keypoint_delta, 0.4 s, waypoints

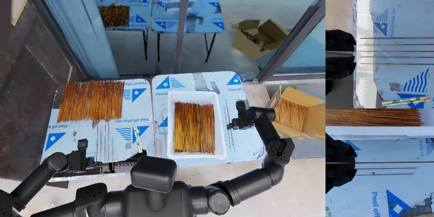R 482 1157 460, 0 98 17, 100 0 -2, 2. L -396 1149 204, 11 99 10, 98 -12 13, 11. Camera 1288, 1 88 47, 100 -1 0

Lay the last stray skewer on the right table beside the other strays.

R499601496506501494497500494 L500500500505499501496501499
